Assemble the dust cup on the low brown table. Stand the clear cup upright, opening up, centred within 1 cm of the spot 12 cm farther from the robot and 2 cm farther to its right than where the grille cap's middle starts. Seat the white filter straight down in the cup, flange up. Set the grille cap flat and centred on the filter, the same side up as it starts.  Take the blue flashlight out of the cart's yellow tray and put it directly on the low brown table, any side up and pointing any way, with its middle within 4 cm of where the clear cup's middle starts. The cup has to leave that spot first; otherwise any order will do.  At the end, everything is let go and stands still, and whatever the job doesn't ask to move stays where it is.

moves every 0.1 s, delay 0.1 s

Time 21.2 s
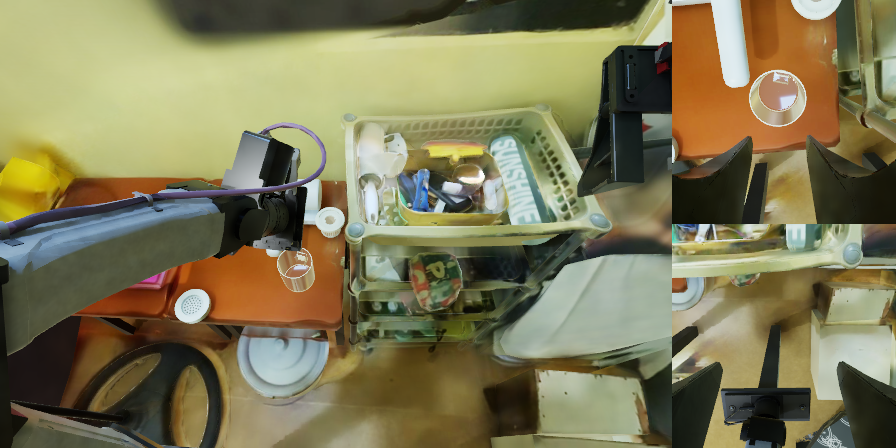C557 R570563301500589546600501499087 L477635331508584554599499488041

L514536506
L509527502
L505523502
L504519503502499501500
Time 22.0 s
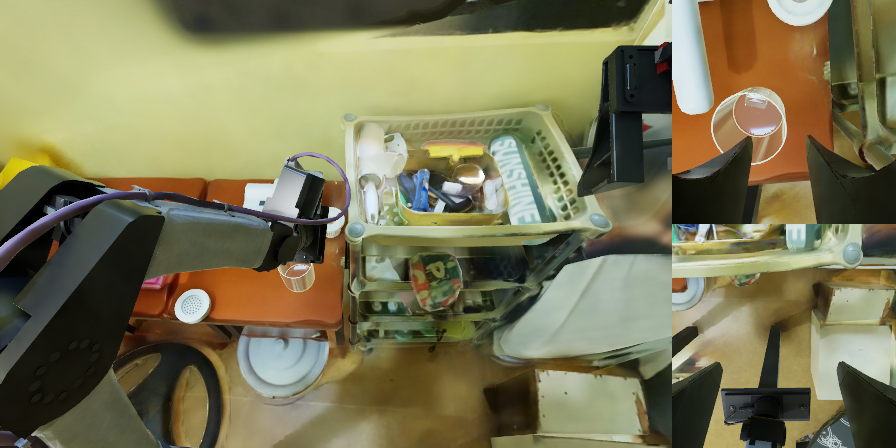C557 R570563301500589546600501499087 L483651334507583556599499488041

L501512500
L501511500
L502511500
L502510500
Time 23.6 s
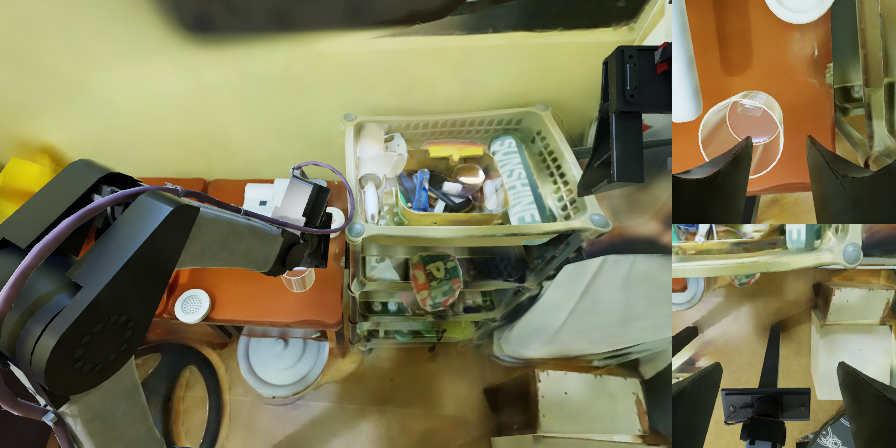C557 R570563301500589546600501499087 L484656335506583556599500489041

L500502499
hold
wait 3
L499511499
L498520499498500500500
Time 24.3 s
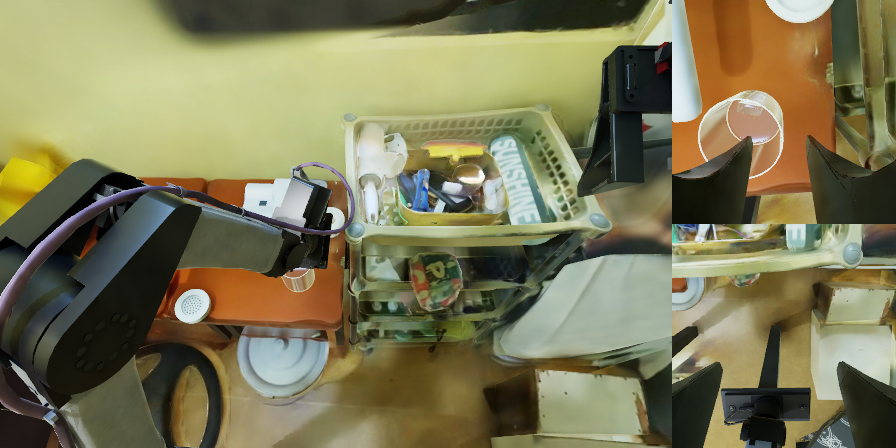C557 R570563301500589546600501499087 L484657335506582556599500488041

L496523497497500501500
L496521497497500500500
L498515500
L499513499498501499500
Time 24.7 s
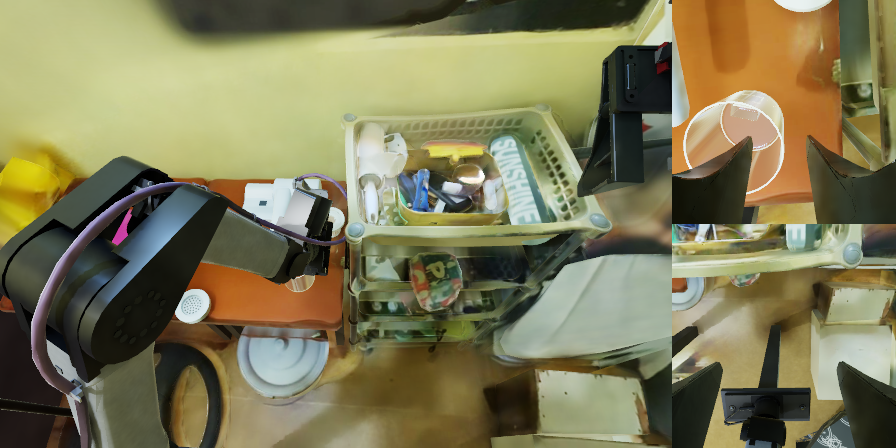C557 R570563301500589546600501499087 L484664334506583555599501488041

L498511498
L499510499
L499507501498500499500
L499507500
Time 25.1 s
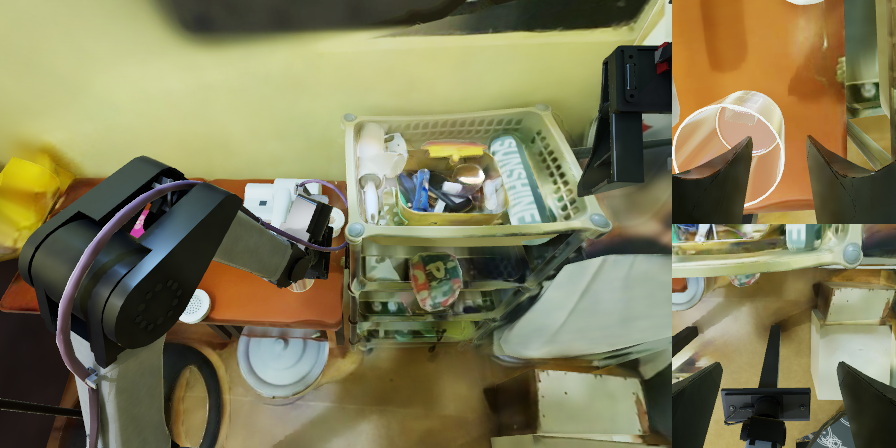C557 R570563301500589546600501499087 L484668334505584554599501488041

L500507501
L501506503
L501503504
L501500505
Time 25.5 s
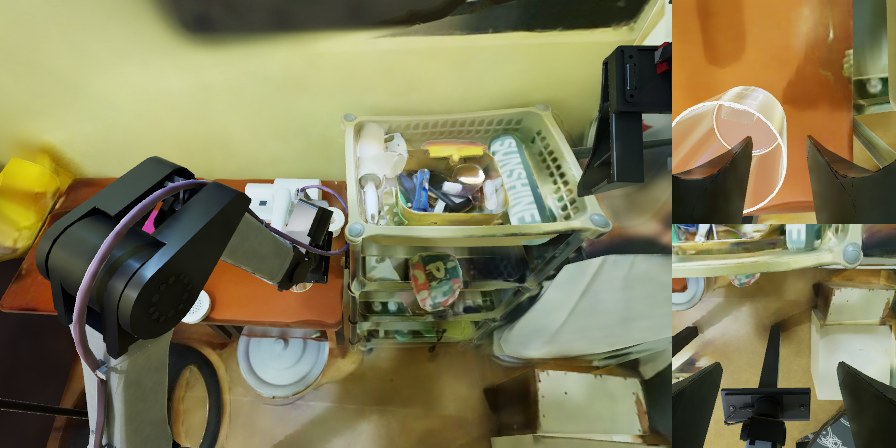C557 R570563301500589546600501499087 L483671333504585553599502488041

L502498505
L502497505
L502498505
L502497505
L502498505
L502497505
L502497505
L501498505
L502497505
L502497505
L502497505
L502497505
L502498505
L501498505
L501497505
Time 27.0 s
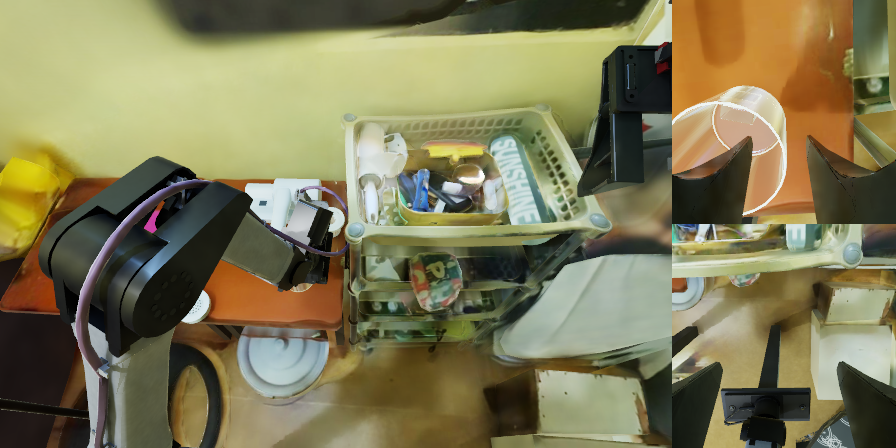C557 R570563301500589546600501499087 L483671333505585552599502488041

L502497505
L502497504
L502497505
L502497505
L502497505
L502497505
L502497505
L502497505
L502498504
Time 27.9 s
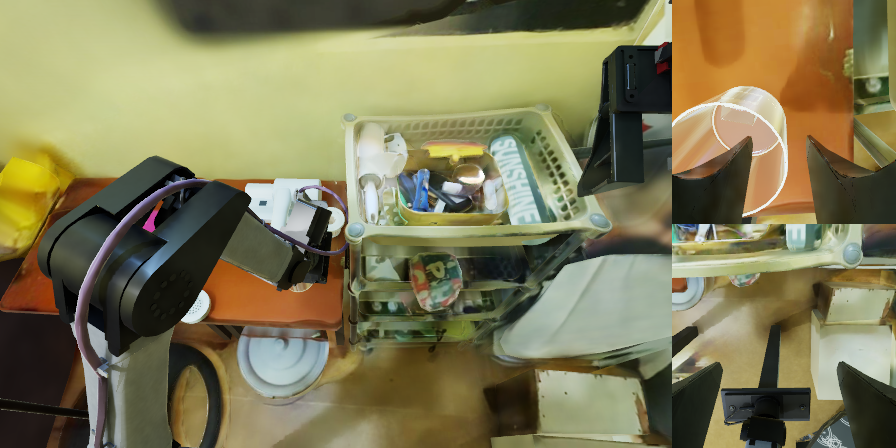C557 R570563301500589546600501499087 L483671333505585552599501488041

L501498503
hold
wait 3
L501499503502501500500
L502499505503501500500
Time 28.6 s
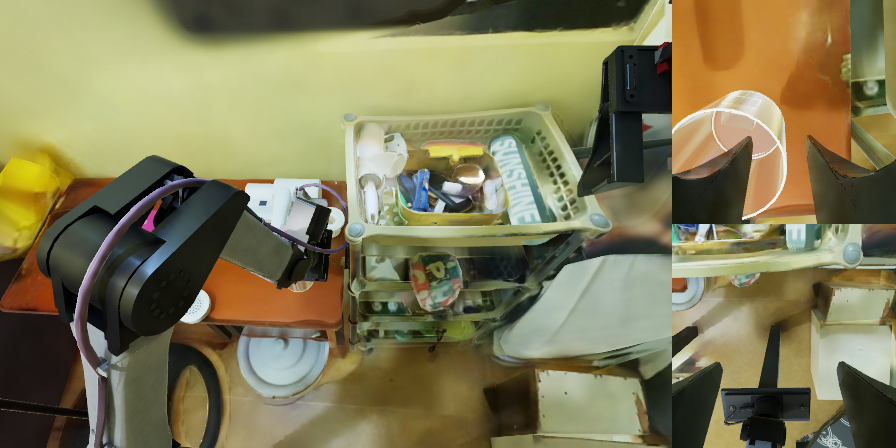C557 R570563301500589546600501499087 L483671334506585553599500488041

L501499504
hold
hold
hold
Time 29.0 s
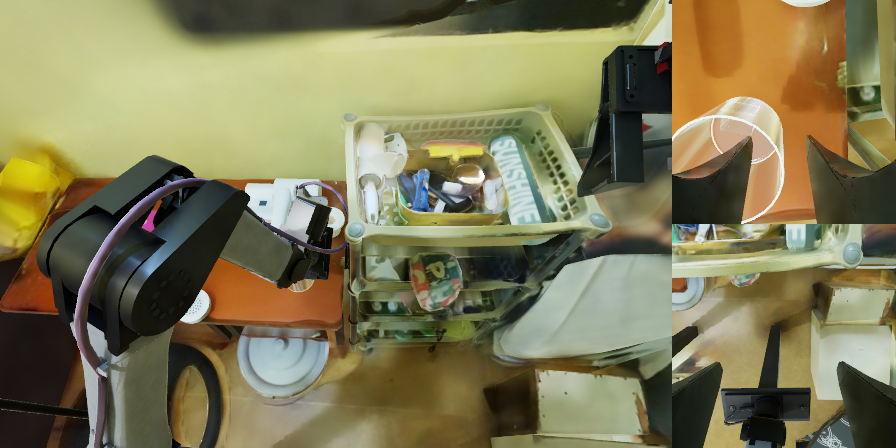C557 R570563301500589546600501499087 L484670335507584554599499488041

hold
L499502500
L499502499
hold
hold
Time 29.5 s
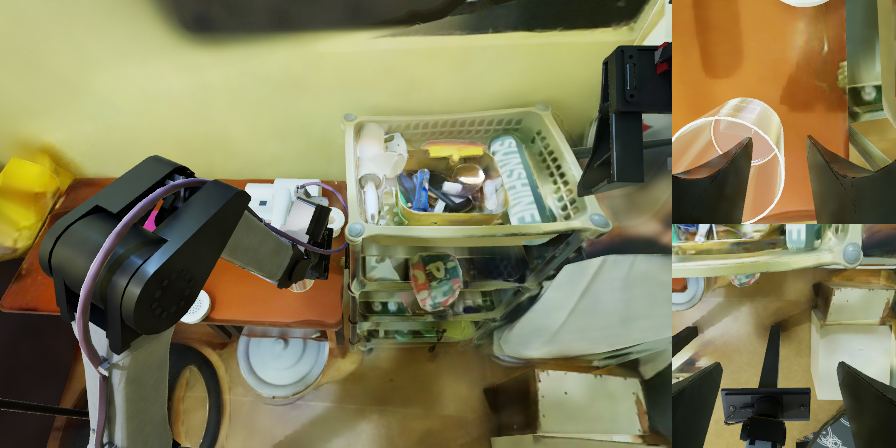C557 R570563301500589546600501499087 L484670335507584555599500488041

hold
L499500500501499500465
L499500500500499500465
L499501498500499501483
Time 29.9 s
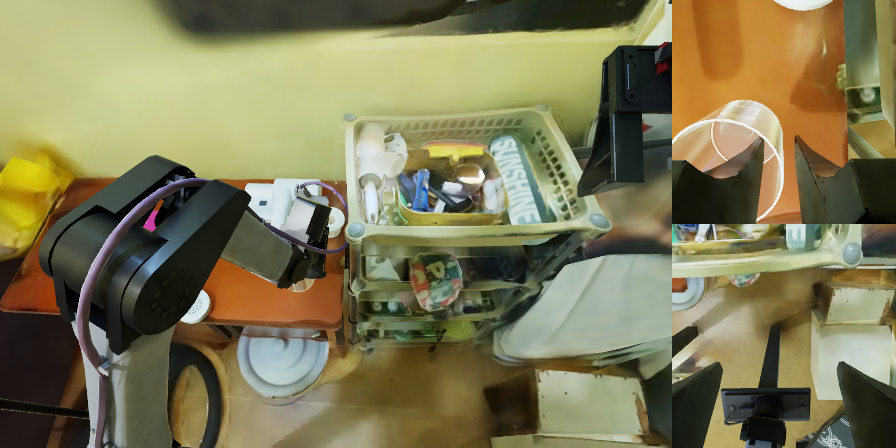C557 R570563301500589546600501499087 L484670335507583555599500488023

L498502497
L498502497
L498501497
L498488496
L498475494
L498453493
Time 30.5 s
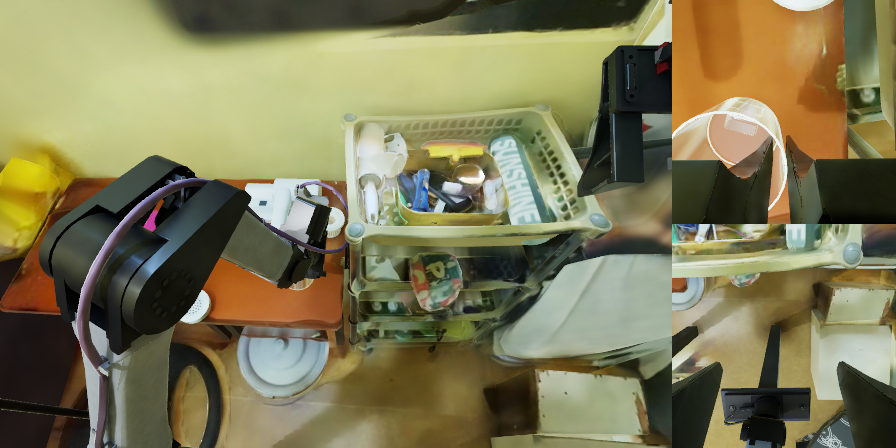C557 R570563301500589546600501499087 L484670334506584554599500488010

L502433497503499499492
L502419501506499497492
L501417503507499497492
L484429511507497497492
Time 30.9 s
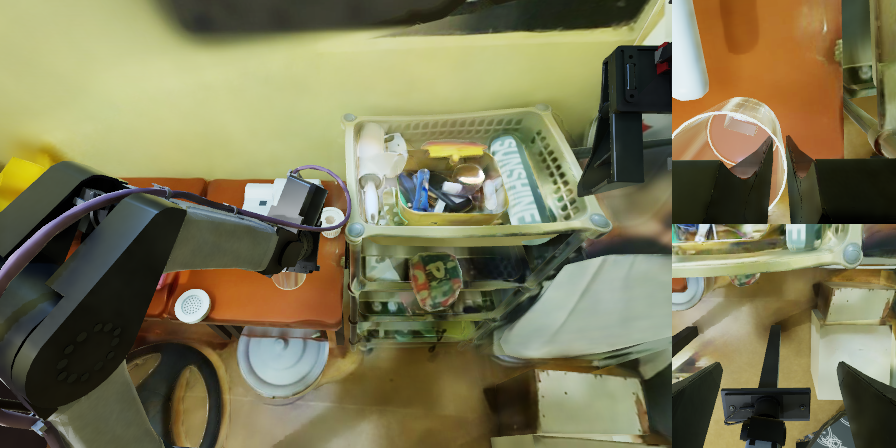C557 R570563301500589546600501499087 L481654330505586550599502488009

L469440518507495497492
L458465520505495498492
L459483518503497499492
L464493516502499499492
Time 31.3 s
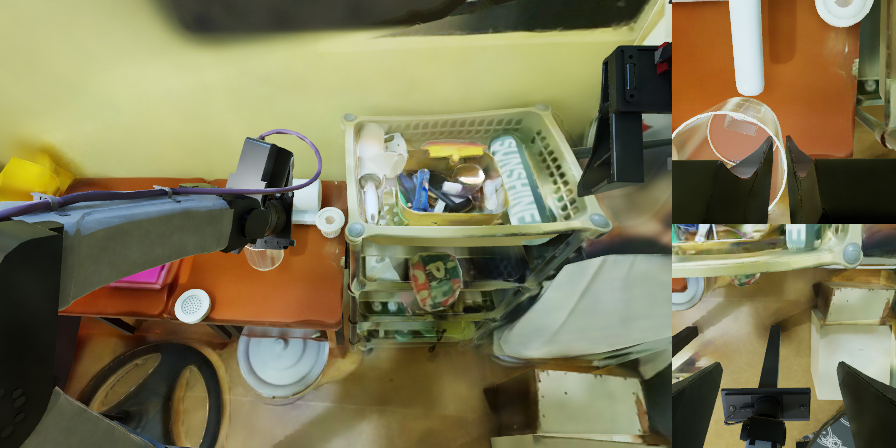C557 R570563301500589546600501499087 L470640335501584554600502495009

L478493512502501498492
L478497512502501498492
L475501514502500498492
L467505516
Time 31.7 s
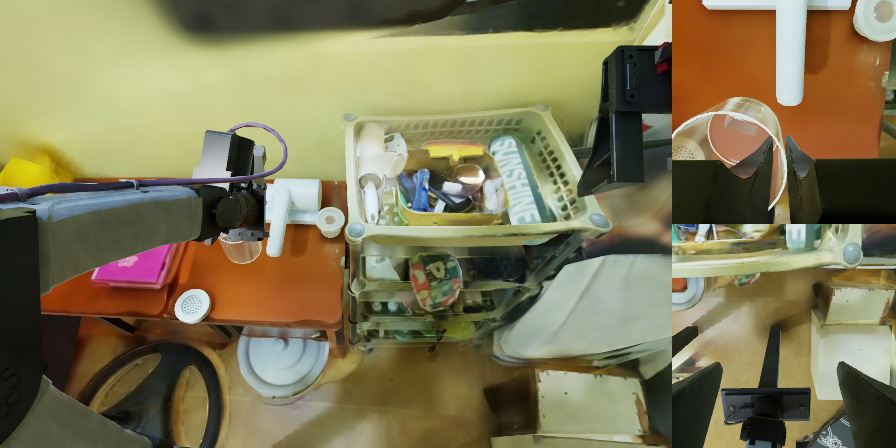C557 R570563301500589546600501499087 L459640339500584555600501499009

L476504511500500499492
L478504512501501499492
L476503516502500499492
L468506518502499499492
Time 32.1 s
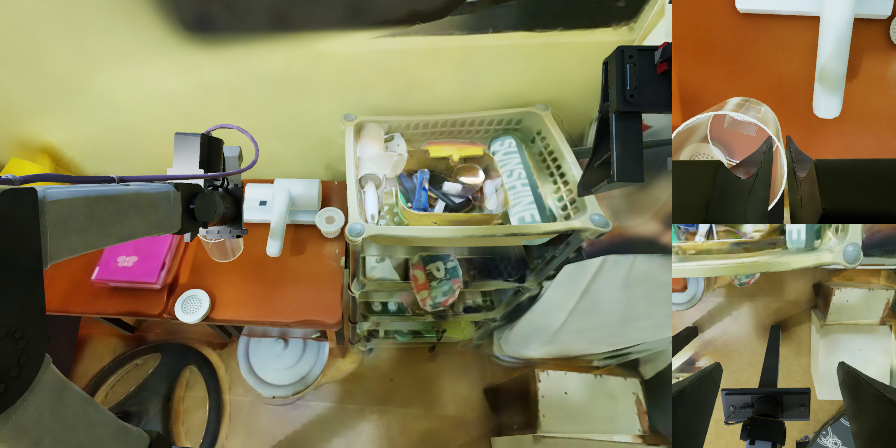C557 R570563301500589546600501499087 L450643341498584554600501502009

L476504513
L482511512501501499492
L484518513502501499492
L482525513
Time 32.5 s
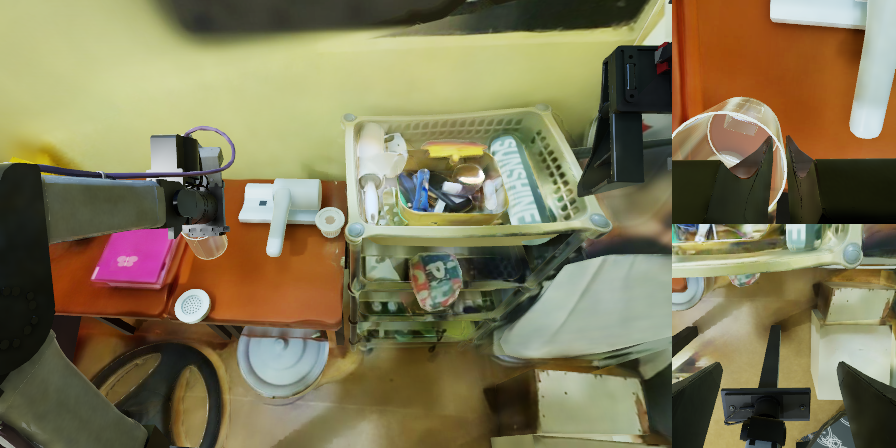C557 R570563301500589546600501499087 L439648346496584555600502505009

L486520507
L494517505
L500514506502502498492
L501516504
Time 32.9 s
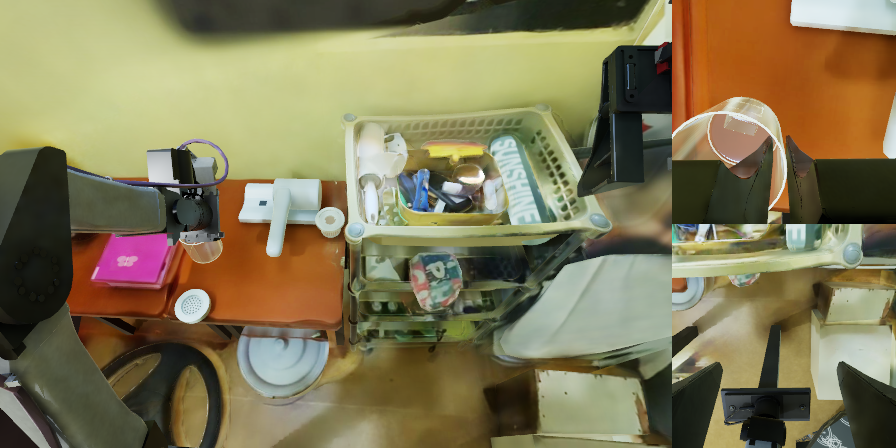C557 R570563301500589546600501499087 L434656348495584555600502506009

L501517500
L501514498
L502512497
L502510497
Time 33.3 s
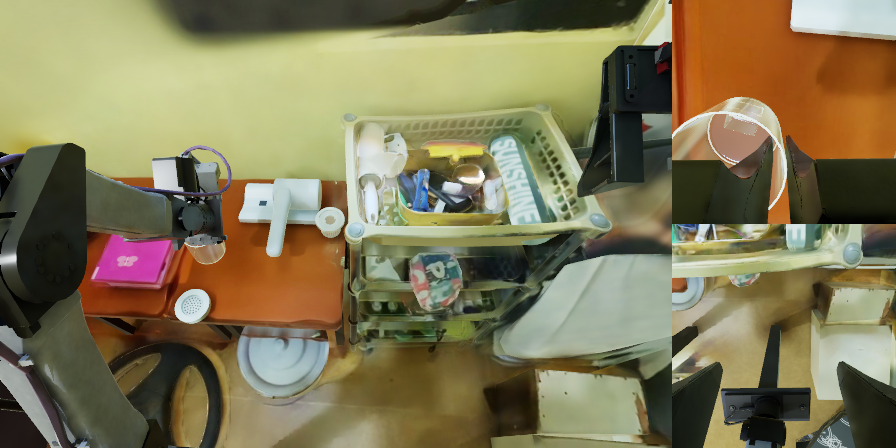C557 R570563301500589546600501499087 L434661349496583556600501506009

L502511496
L501511495
L501512495
L501509495
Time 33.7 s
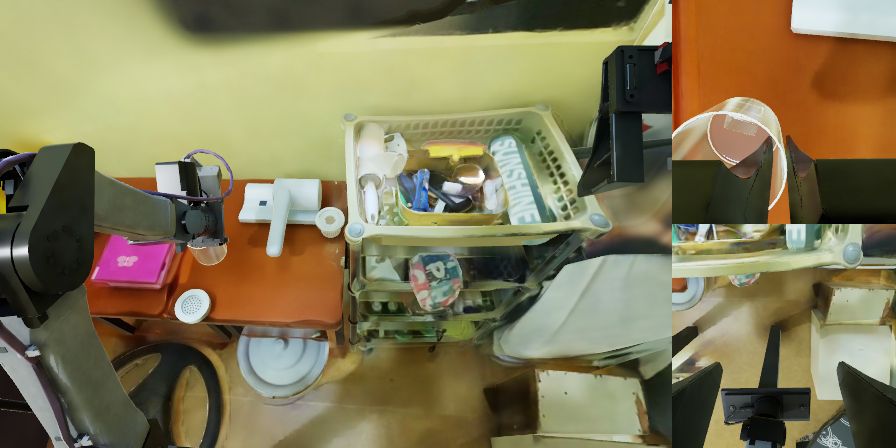C557 R570563301500589546600501499087 L433664350496583556600501506009

L502506494
L503503495
L503502495
L503502495
L502502495
L503502495
L502502495
L502503495
L503502495
L503503495
L502503495
L503503495
L503503495
L502503495
L503503495
L503503495
L503503495
L502503495
L502503495
L502503495
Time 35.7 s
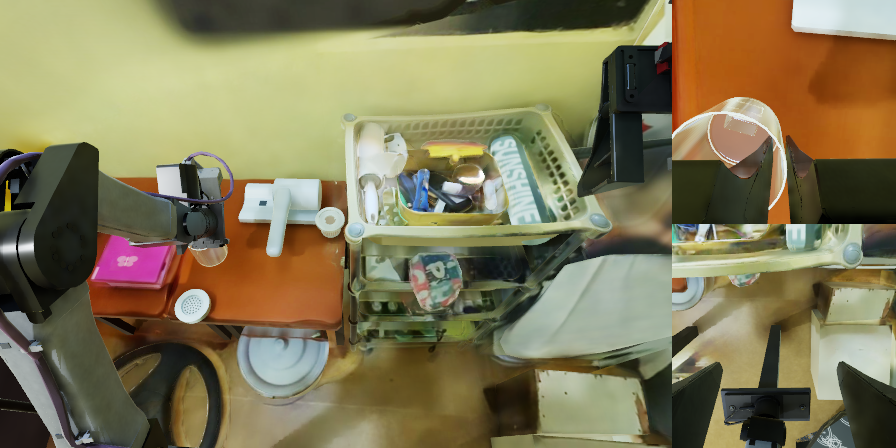C557 R570563301500589546600501499087 L433665350496583556600501506009

L502503495
L502503495
L501503495
L501502496
L500501498
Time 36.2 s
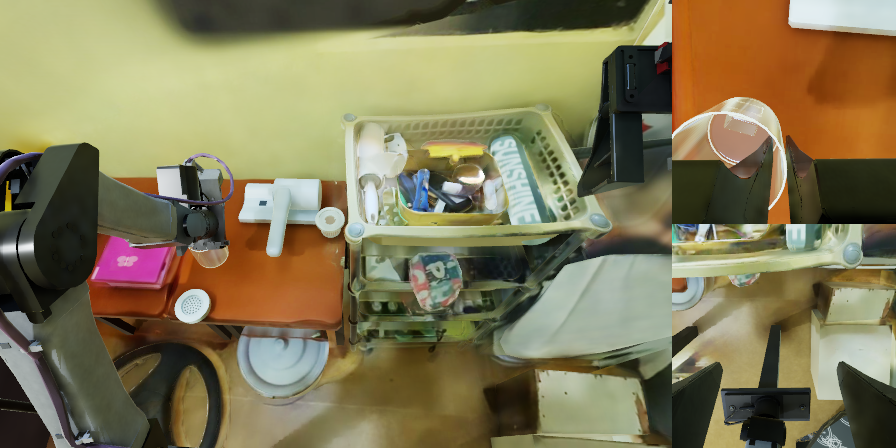C557 R570563301500589546600501499087 L434665349497583555600500505009

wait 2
L501504498
L501507498
L501509498
L501510498498499500492
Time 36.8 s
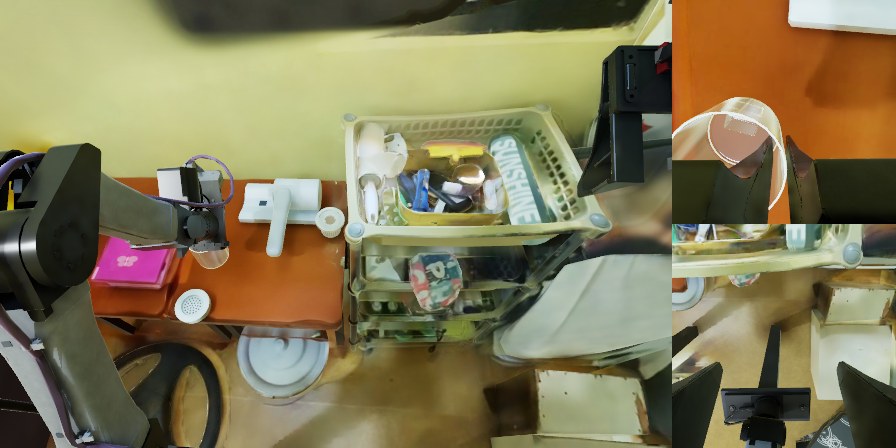C557 R570563301500589546600501499087 L434666349497583556600500505009

L502509499
L502507500
L502503503
L501500503
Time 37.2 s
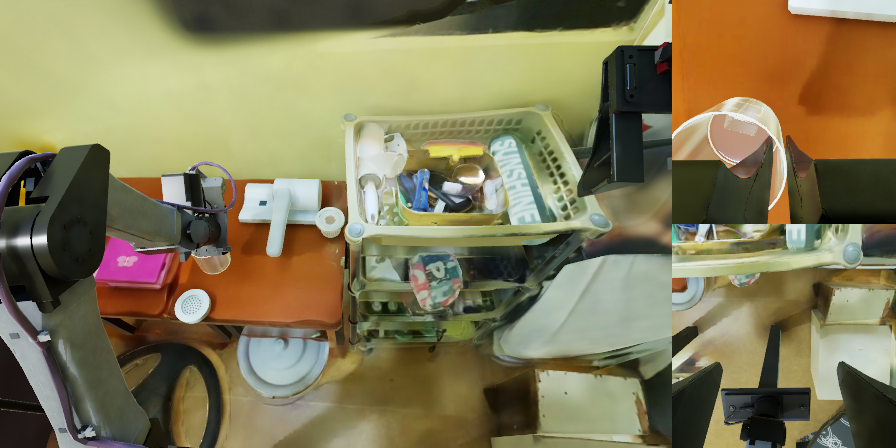C557 R570563301500589546600501499087 L434670347497584554600500505009

L502499503
L502499503
L501499503
L502499503
L502499503
L501499503
L502499503
L501499503
L502498503
L502498503
L502499503
L501498503
L501499503
L502498503
L501498503
L501498503
L502498503
L501498503
L502498503
L502498503
L501499503
L502499503
L502498503
L501498503500500500528
L501498503501500500528
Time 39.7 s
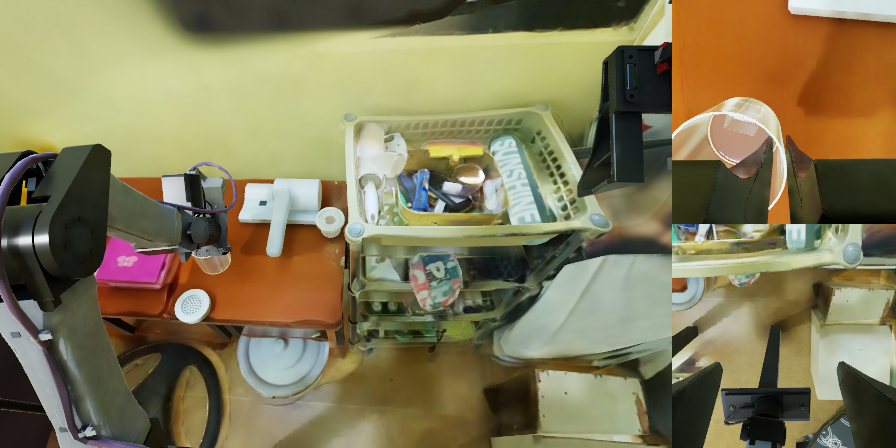C557 R570563301500589546600501499087 L434670348497584554600500505012

L502498503501500500521
L502498503
L502499502
L502499502
L502486504502500500500
L501475506504500500500
L502455509507500500500
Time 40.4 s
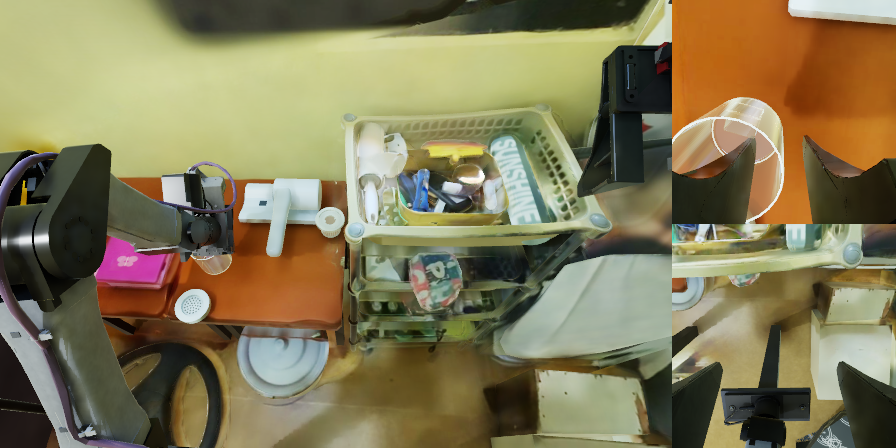C557 R570563301500589546600501499087 L434670348497584554600500505036

L503435514511501501500
L518434517515507500500
L534444515516513500500
L546467506512517499540
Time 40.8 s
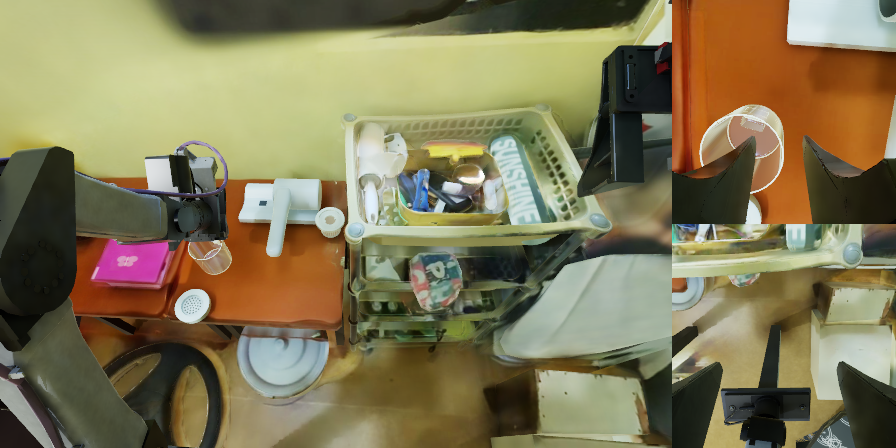C557 R570563301500589546600501499087 L435655351498578562600500503036

L553480502510520499540
L540484501508516499526
L539483502509516498506
L542480504510517497500
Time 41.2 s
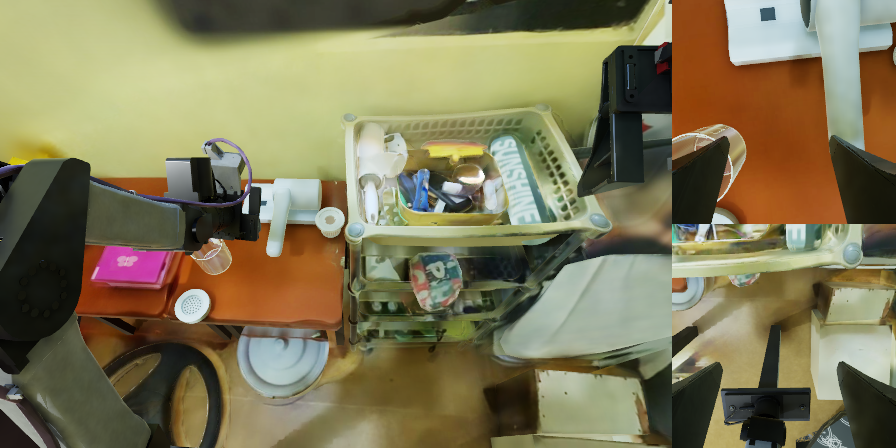C557 R570563301500589546600501499087 L449652352510573568599499485078

L537480504509515498500
L541481503509516497500
L544480503510517497500
L539482502508515497500
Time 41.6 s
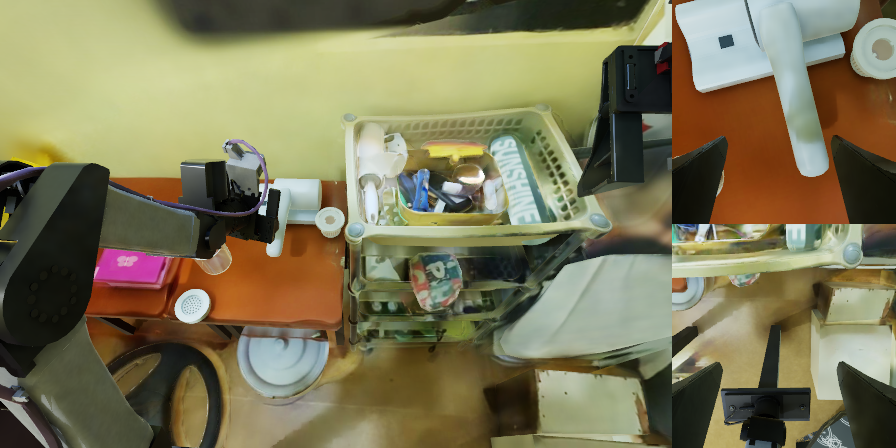C557 R570563301500589546600501499087 L460650353523567571596499471079

L541487500507516497500
L544490502508517496500
L540493501507516496500
L540508500504515497500
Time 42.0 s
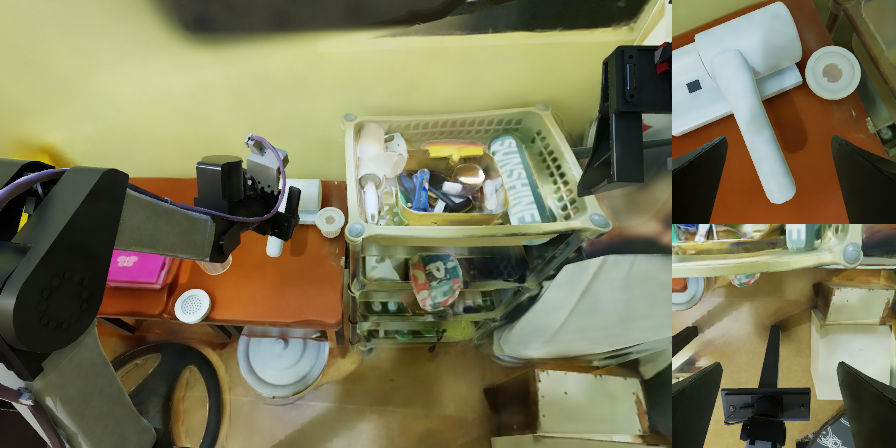C557 R570563301500589546600501499087 L472646355536559572590499456080

L538517504503513497500
L539520507503513497500
L530509509503510497500
L523504512504506498500
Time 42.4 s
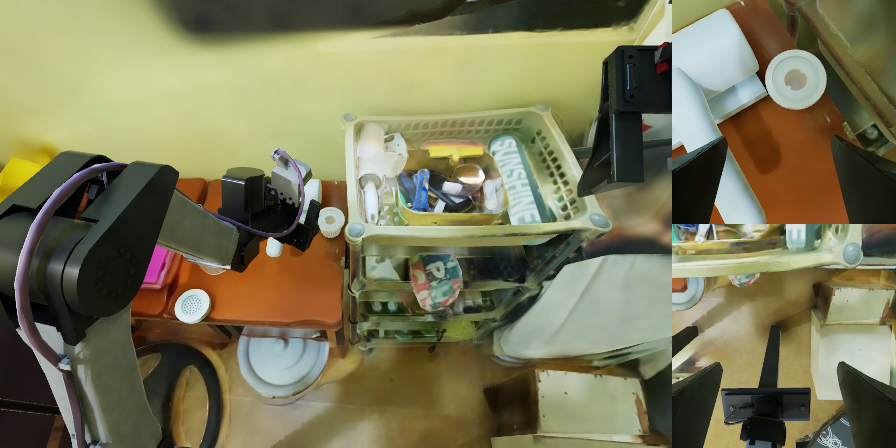C557 R570563301500589546600501499087 L482654354546557568583498445080

L519503515504504498500
L517507514503503499500
L515508511502503499500
L514504511502502499500
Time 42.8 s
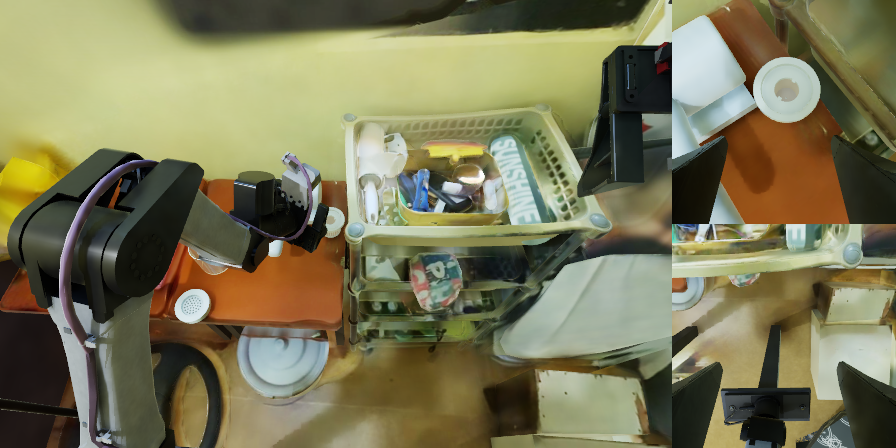C557 R570563301500589546600501499087 L485657356549556567582498443080

L514500512503502499500
L514499512503502498500
L513499511503502498500
L512500510502502499500
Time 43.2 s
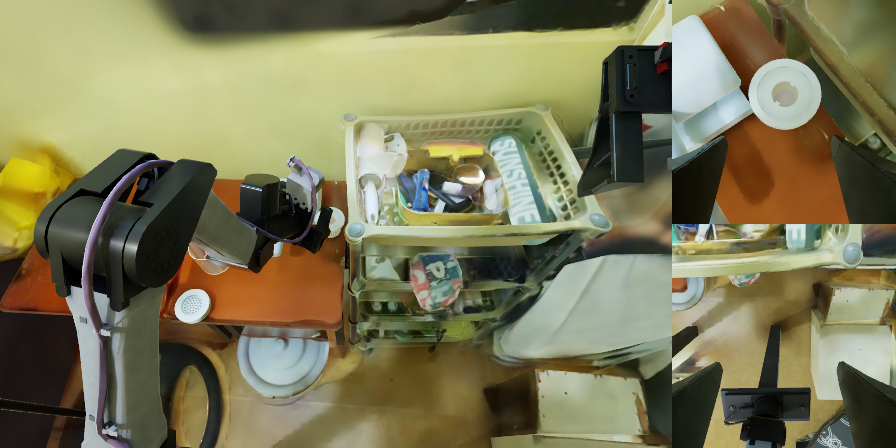C557 R570563301500589546600501499087 L487661357549555567581498442080

L513500509502502499500
L512497509503502499500
L511495508503501499500
L510494508502501499500
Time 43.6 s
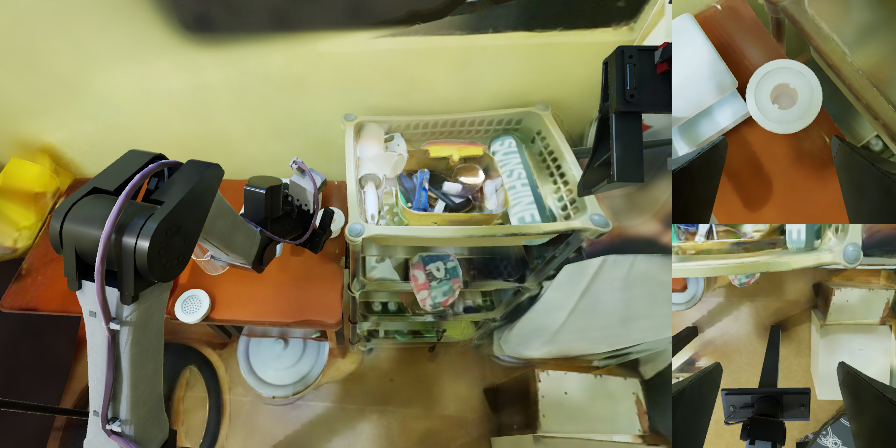C557 R570563301500589546600501499087 L488663358550555567581498441080

L509493507
L509493507
L509494507
L509494507
L509494507
L509494506
L508495506
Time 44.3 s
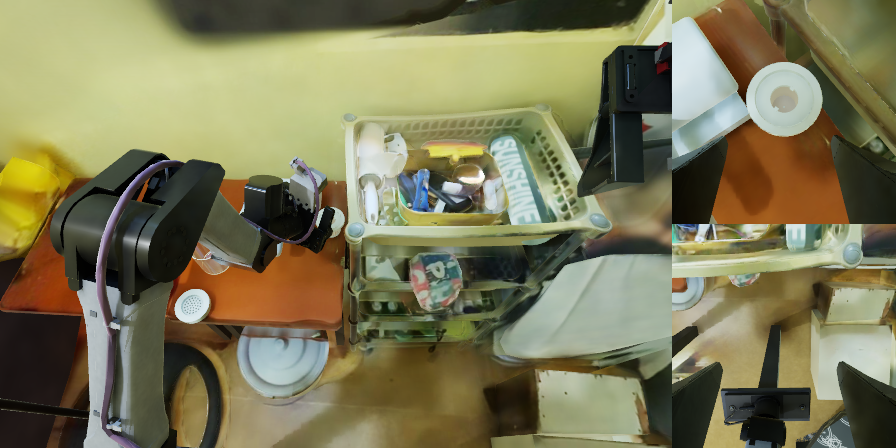C557 R570563301500589546600501499087 L488662359550555567581498441080

L506496504
L505497503
L505497503
L505497504
L505497504
L505497504
L504497503
L505497503
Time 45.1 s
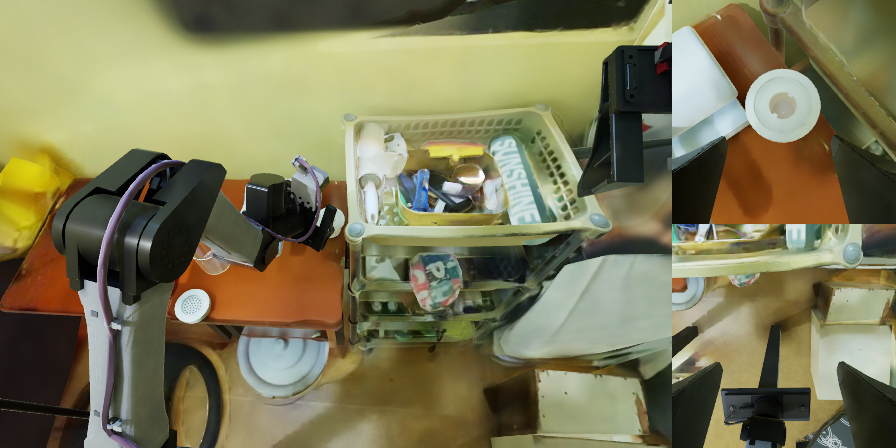C557 R570563301500589546600501499087 L489662359550554567580499441080

L504498502
L503498502
L502499502
L503499502
L502499501
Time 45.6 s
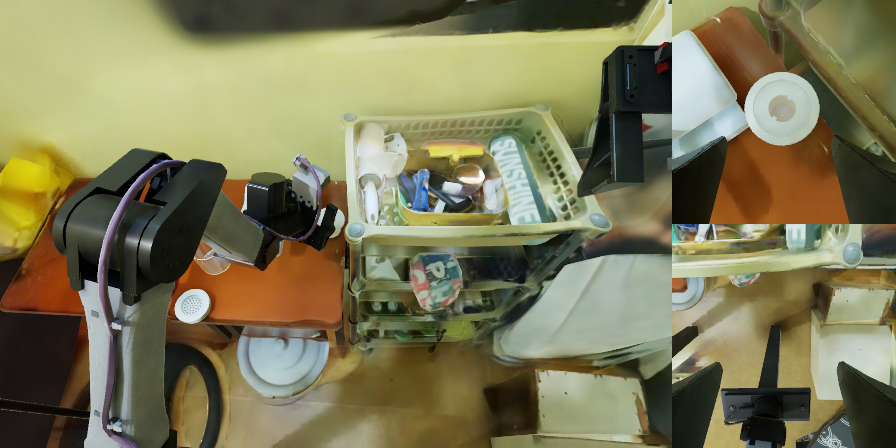C557 R570563301500589546600501499087 L489662360551554567580499440080

L502499501
L502499501
hold
L505505505500497499500
L508510509500495499500
L508515510500493500500
L506514511500492500500
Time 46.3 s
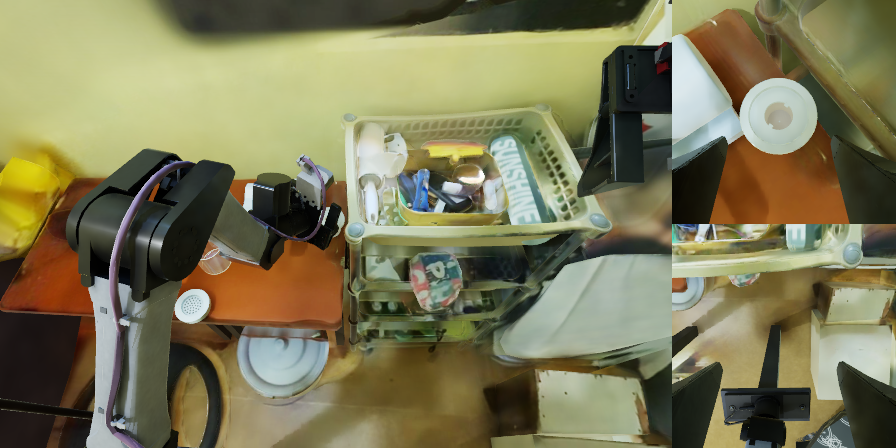C557 R570563301500589546600501499087 L492664361550554568581498441080

L503510511501492500500
L500504510502493500500
L500503508502495500500
L501503508501496500500
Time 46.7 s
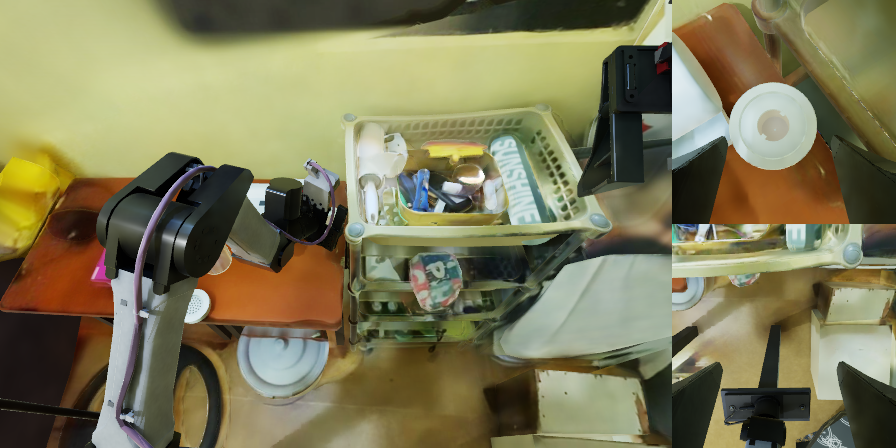C557 R570563301500589546600501499087 L494668363547554569583498445080

L502505508501496500500
L502505507501496500500
L501505506501497500500
L501505506
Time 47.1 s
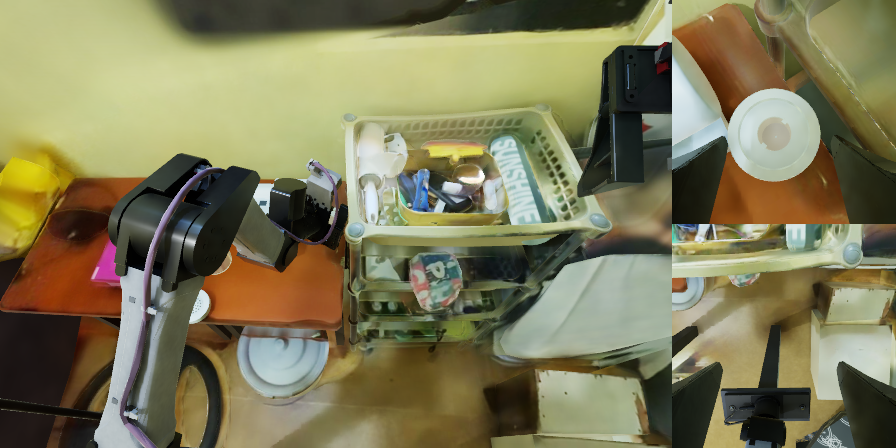C557 R570563301500589546600501499087 L495670364546554570585498447080

L501502506
L500500505
L500498504
L500498504
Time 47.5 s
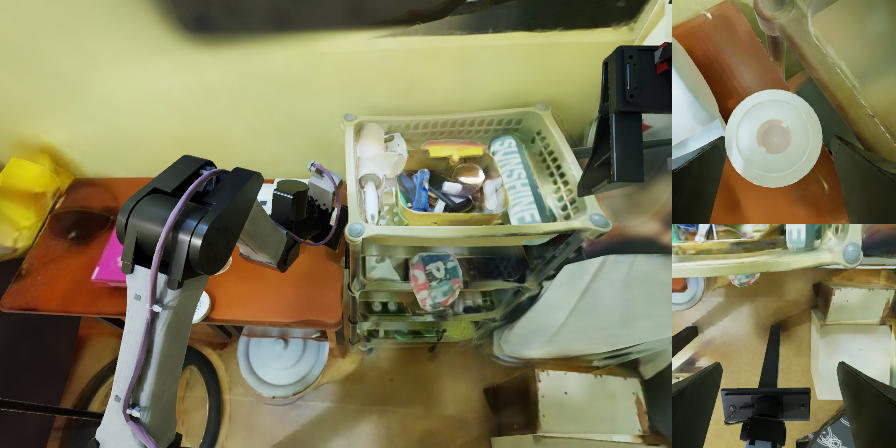C557 R570563301500589546600501499087 L495671365545554571585498447080

L499498503
L499498503
L499498503
L499498503
L499498503
L499498503
L499499502
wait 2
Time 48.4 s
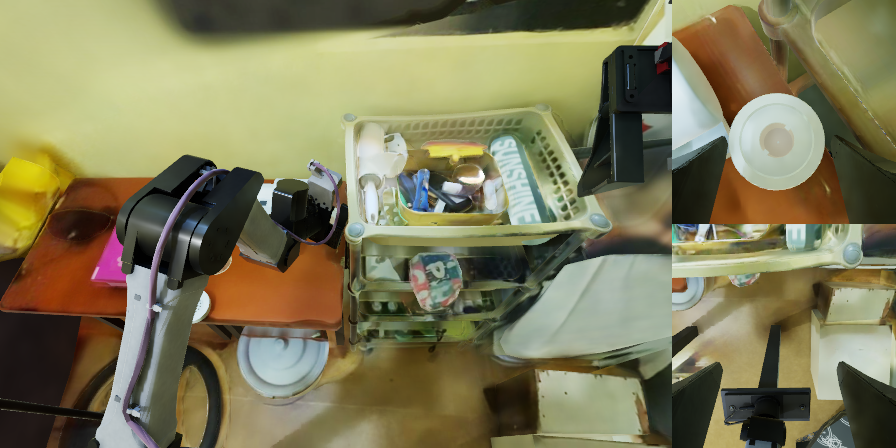C557 R570563301500589546600501499087 L495670366545554572585499448080

hold
hold
L501500501
L502500502
L502500502500500500465
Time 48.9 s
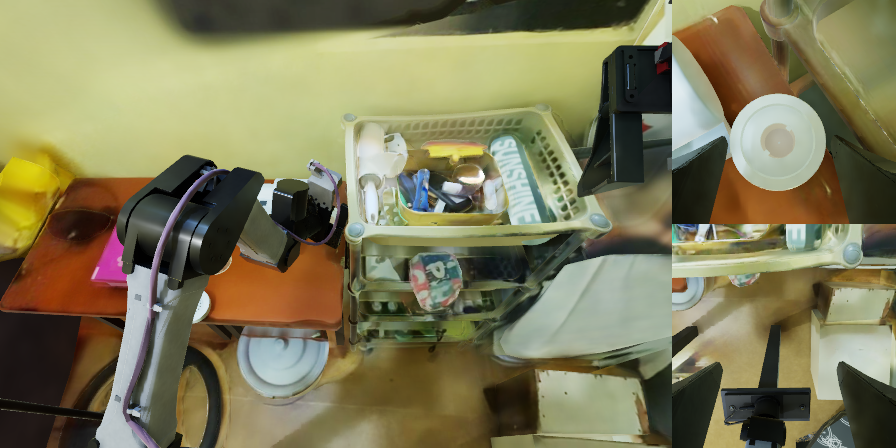C557 R570563301500589546600501499087 L495670366544553572586499448080

L501500501500500500465
L500501499499500500481
L500501499499500500483
L500501499499500500483
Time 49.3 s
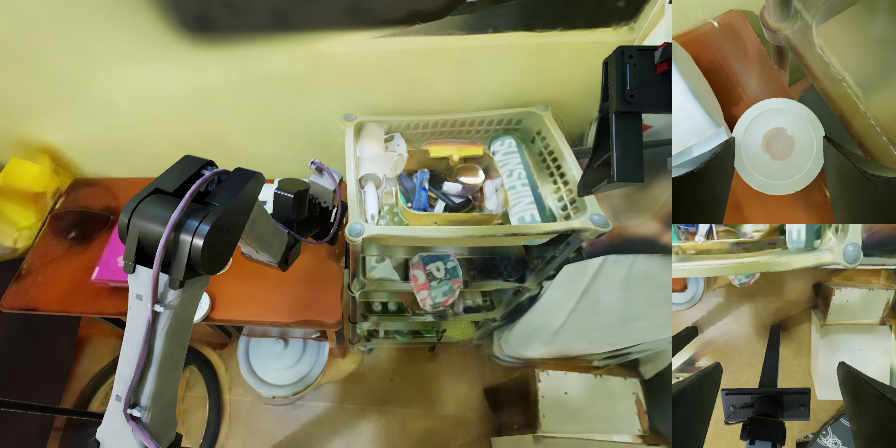C557 R570563301500589546600501499087 L495670366544553572586499448063

L500501499499500500483
L496489495
L493477490
L488458482
L485439479
L485422484504500499490
L482417486506500498490
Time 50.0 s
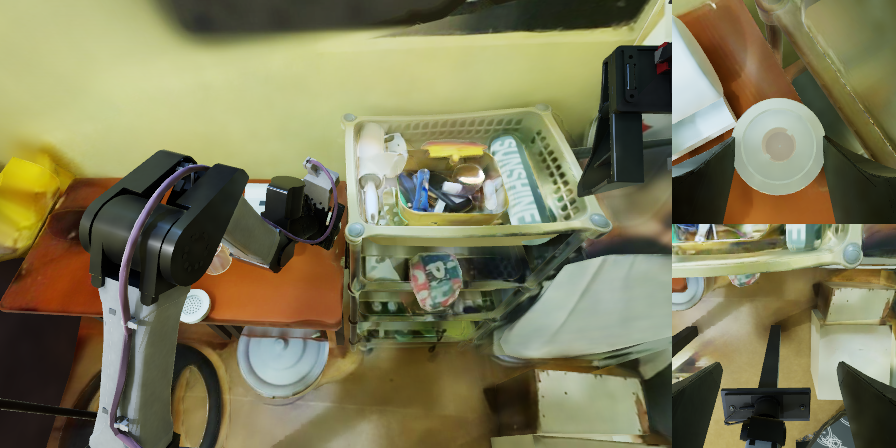C557 R570563301500589546600501499087 L493662359543558569586497449063

L467429482505497499490
L455443478503495500490
L450466480501494500490
L452481483501494500490
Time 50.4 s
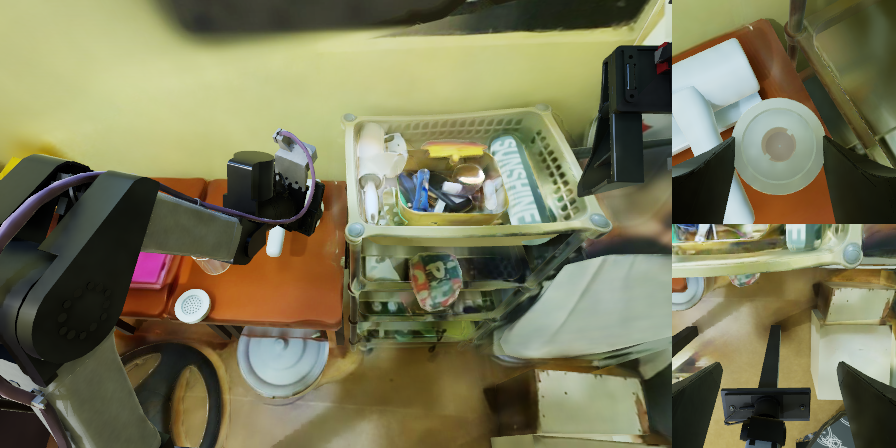C557 R570563301500589546600501499087 L482641355539555574589498454063

L455492484500495500490
L470496485
L470494486501497500490
L467493486502496500490
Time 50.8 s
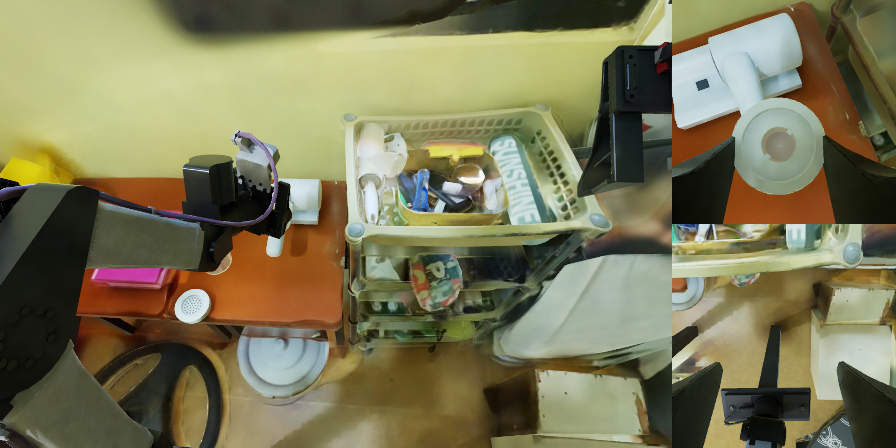C557 R570563301500589546600501499087 L469640352533556576592498462063

L458493485502495501490
L469491489503497501490
L470490489503497501490
L468491488502497500490
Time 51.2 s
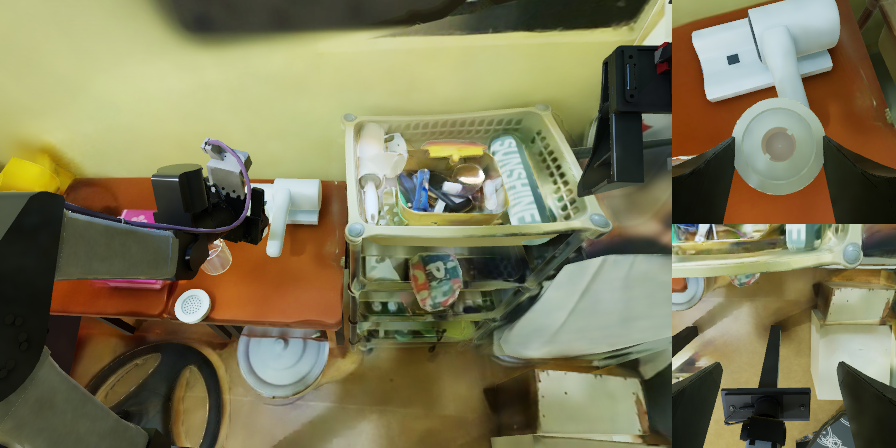C557 R570563301500589546600501499087 L456641349526557578595498470063

L459492487502495500490
L471492488502497500490
L473494486502498500490
L470495485501497500490
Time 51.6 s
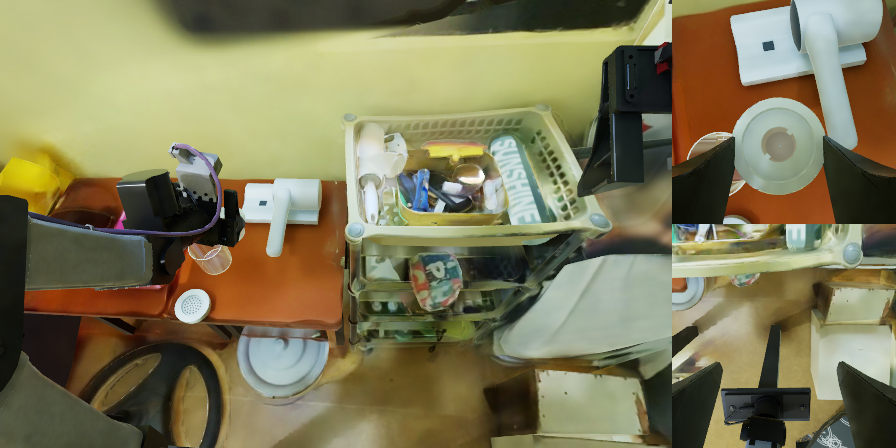C557 R570563301500589546600501499087 L444640347519557580598498478063

L463496485501496501490
L472495487501497501490
L481501488
L487505489502501500490
